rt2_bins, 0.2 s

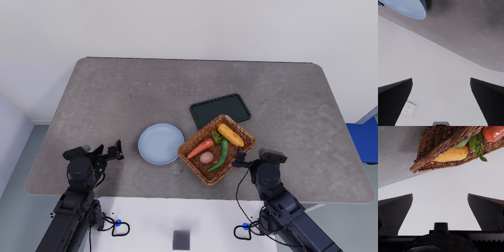R 240 -244 128, 93 10 -35, 1 95 31, 85. L 247 276 127, 94 -12 -32, -3 90 -44, 78. Camera -112 -18 858, 53 0 -85, 3 -100 1

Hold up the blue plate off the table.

0 128 146 124 138 163 108 39 131 121 119 121 158 118 75
